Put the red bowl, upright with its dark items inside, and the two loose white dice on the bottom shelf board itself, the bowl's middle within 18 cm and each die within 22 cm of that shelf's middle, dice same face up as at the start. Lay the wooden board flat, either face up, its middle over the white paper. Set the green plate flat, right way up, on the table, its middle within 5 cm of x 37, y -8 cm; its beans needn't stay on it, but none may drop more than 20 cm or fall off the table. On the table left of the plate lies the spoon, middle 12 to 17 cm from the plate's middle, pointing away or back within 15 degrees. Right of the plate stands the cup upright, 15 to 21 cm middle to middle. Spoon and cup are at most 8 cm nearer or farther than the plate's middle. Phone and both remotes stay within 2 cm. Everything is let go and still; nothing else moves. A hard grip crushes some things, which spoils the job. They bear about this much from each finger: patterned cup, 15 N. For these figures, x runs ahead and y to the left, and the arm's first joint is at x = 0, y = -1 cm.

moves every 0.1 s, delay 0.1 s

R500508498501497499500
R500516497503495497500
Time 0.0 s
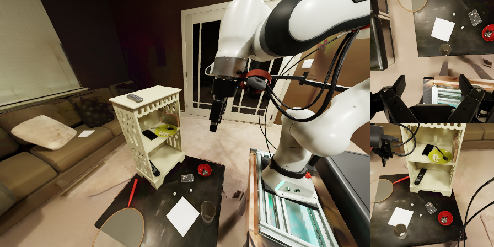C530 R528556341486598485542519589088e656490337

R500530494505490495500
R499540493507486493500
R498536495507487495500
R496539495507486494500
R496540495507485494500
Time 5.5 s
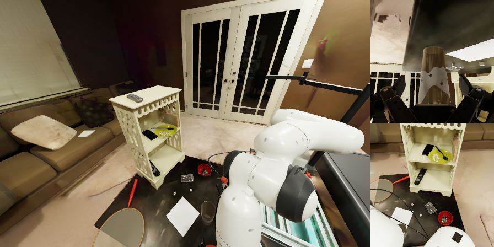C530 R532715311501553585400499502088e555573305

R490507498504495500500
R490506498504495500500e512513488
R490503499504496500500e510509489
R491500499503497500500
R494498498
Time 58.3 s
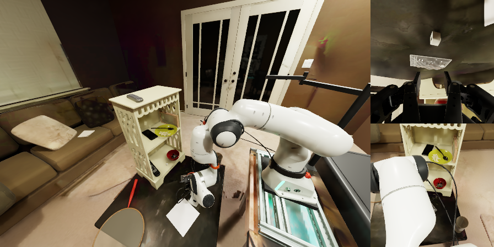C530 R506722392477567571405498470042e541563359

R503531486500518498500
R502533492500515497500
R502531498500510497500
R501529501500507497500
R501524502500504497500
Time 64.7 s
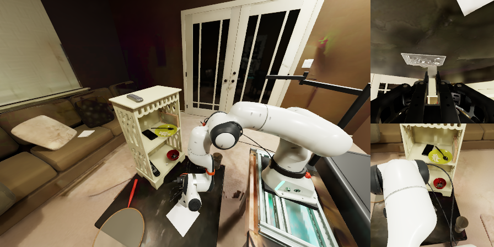C530 R497720394486565575402500481013e541566360

R462479520497484499490
R472484514497488499490
R472484514497487499490
R469484514497486499490
R464482517497484499490
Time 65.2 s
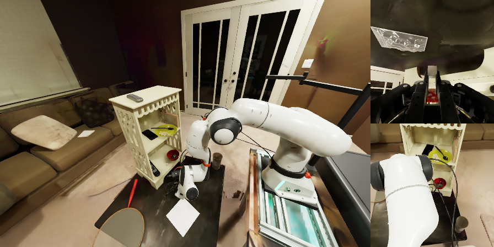C530 R484715402474565572406501466013e541563364

R472485513497488499490
R471484515497488499490
R469484515497487499490
R464483517497485499490
R474486512496488499490
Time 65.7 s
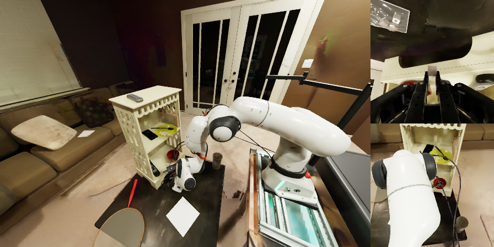C530 R472709410464565567412501452013e542561367

R472490514496489498490
R469492515497489498490
R469494514497490498490
R468502515497492499490
R471510513497493499490
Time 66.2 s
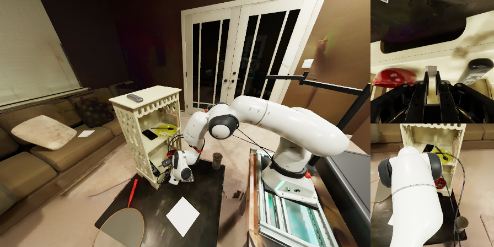C530 R461704418457565563418501443013e543562372

R473515511497494499490
R480515505497496499490
R483515502497497499490
R485515500497498499490
R485513499496498499490
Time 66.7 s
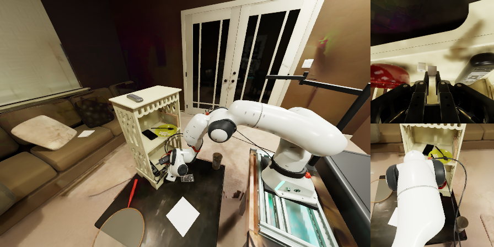C530 R454706423455565562420502440013e545570375

R486512499496498499490
R489510497496498499490
R491511496496498499490
R492511495496498499490
R493512494496499499490
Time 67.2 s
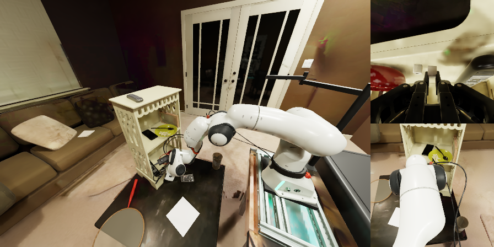C530 R450709426455565562420502440013e546576376

R493511494496499500490
R493511493496499500490
R494508493496498500490
R495507492496498499490
R496505492495498499490
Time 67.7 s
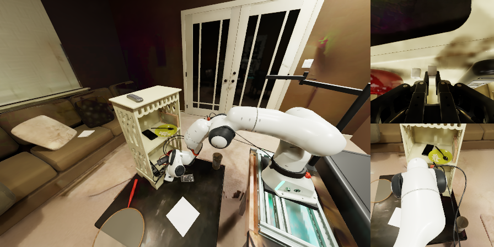C530 R449711426455564562420502440014e547580376

R496504492495498499490
R497503492496498499516
R497503491496499499516
R498503493497499500516
R499502495498499500508
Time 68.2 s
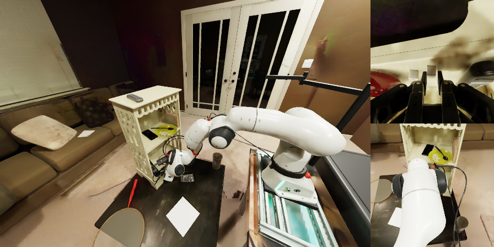C530 R449711425455566560421501439026e547580377

R499502497
hold
hold
hold
hold
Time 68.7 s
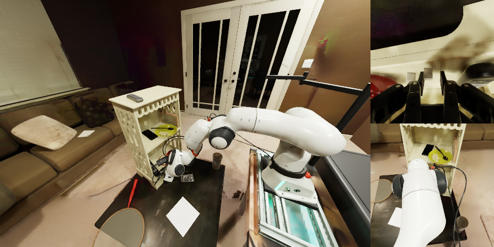C530 R448712424454567558421500438030e547581377

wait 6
R501496498
R503493496
R508485490
R514477484
R524467474
R532459466
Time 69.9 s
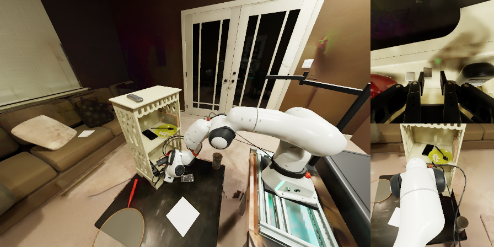C530 R449711422454567558421500438030e546578375

R538451465500503502510
R543446467499505504510
R541442480496508509508
R539441492494510512500
R534440504492513515500
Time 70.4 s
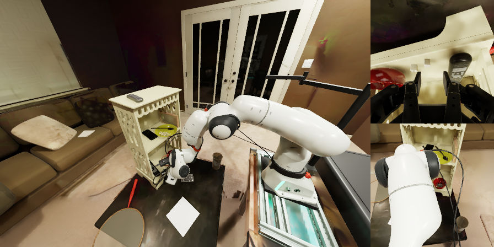C530 R457699411453568557419492442040e543558370

R530440510490514518500
R526441512489515519500
R523442512489515520500
R521442510488515521500
R520443508488514521500
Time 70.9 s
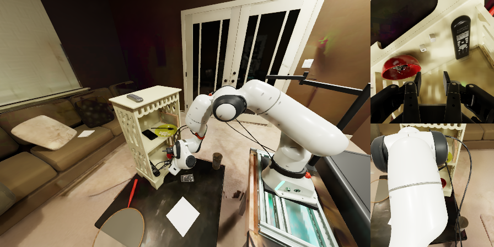C530 R464682417451566557413468462040e547540373

R519443508489514522500
R518442508489514522500
R517442507489514522500
R517441507489513522500
R517441507489513522500
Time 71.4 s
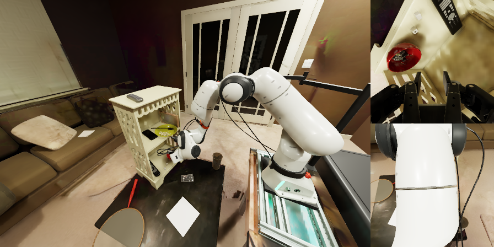C530 R468667424447562558419443488040e555526379

R517441508489513522500
R516441508490513523500
R516441507490513523500
R516442507490513523500
R516442507490513522500
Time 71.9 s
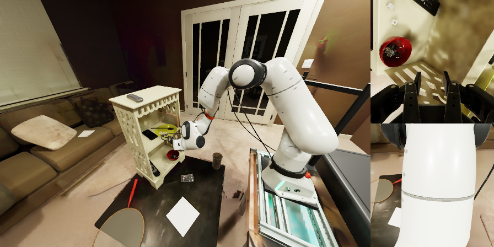C530 R472650431444558559436425514040e564515382

R515444506491512522500
R515446506492511521500
R513454503494508518500
R511460500496506514500
R508471496499503510500
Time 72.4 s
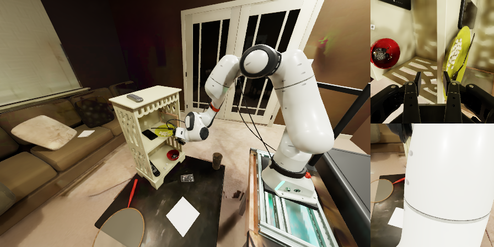C530 R476636436443554562459416535040e573506383

R506479493501500507500
R505485492502499505500
R504488492502498504500
R503488493503498503500
R502487494503497503500
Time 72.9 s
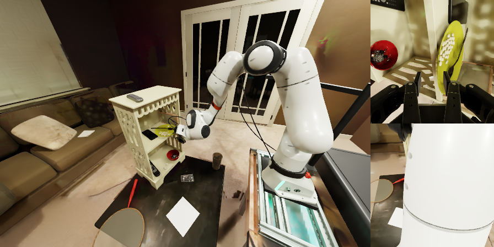C530 R477632437443553562464415539040e576503382

R503488494503498503500
R503491496502498502500
R503495498
R501498499
hold
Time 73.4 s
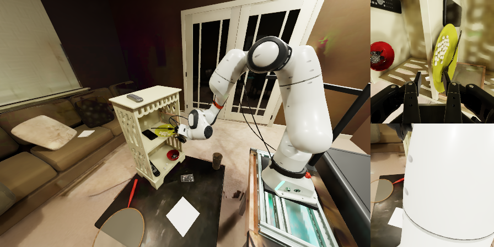C530 R478629435440550562465413536040e578501381

R498502501
R498502501
R498502501
R498502501
R498502501
R498502501
R498502501
R498502501
R496504503
R493507506
R488511511
R484515516
R482517518
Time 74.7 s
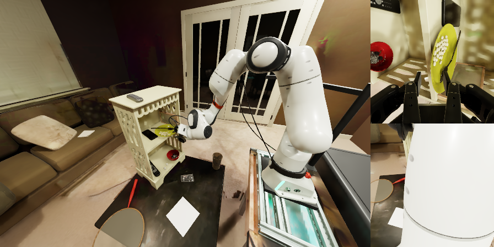C530 R477629436439549562466413536040e577502382

R481519519
R483518517
R485517515
R488514511
R491511509
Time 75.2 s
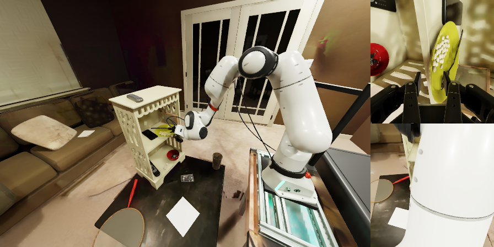C530 R472634442439548563467413536040e573508386

R494508505
R496506503499499497500
R498505502499499497500
R498504501499499497500
R499504501499499497460
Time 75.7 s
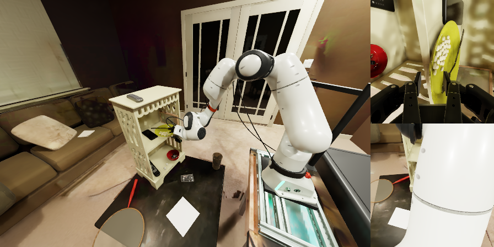C530 R470635444439548563468412536040e572510387

R499505500499499497460
R500504500499499497463
R500503500500499498473
R500502500500500499483
R500501500500500499493
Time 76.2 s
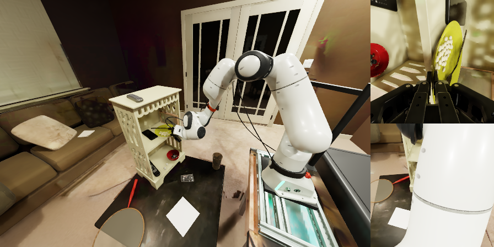C530 R470636444440550562465413536006e571510388

R499500499500500500495
R500500499500501500495
R500500499500501500495
hold
hold
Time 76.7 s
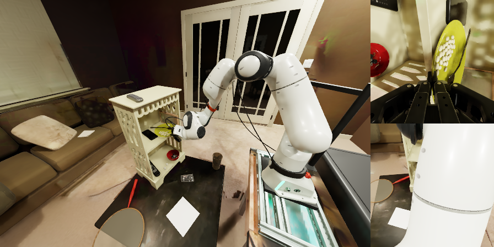C530 R470636444440550562465414536005e571510388

hold
hold
R500497500
R500495500
R500490500
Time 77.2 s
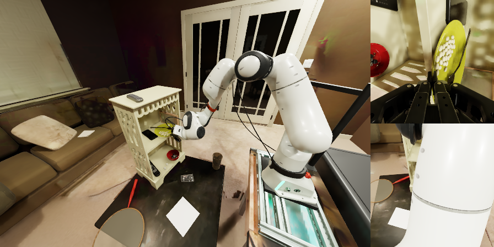C530 R470636444440550562465414537005e571510387

R500486500
R501483500
R501480501
R502481501
R502483501
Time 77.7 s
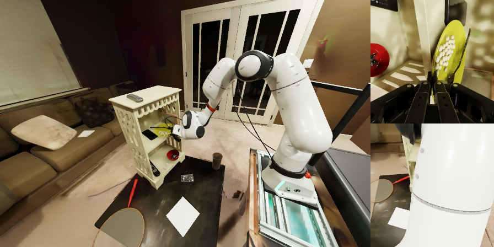C530 R469635443441551562465414537005e571510387

R503486501
R503488501
R503489501
R504489501
R504492500
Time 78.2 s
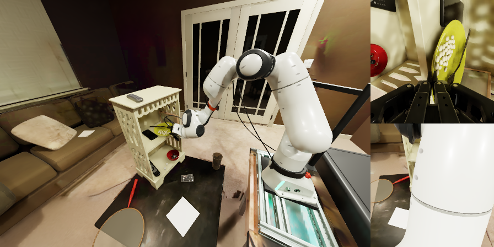C530 R469633444440551562465414537005e572509387

R505496499
R504499499
R503501499
hold
hold
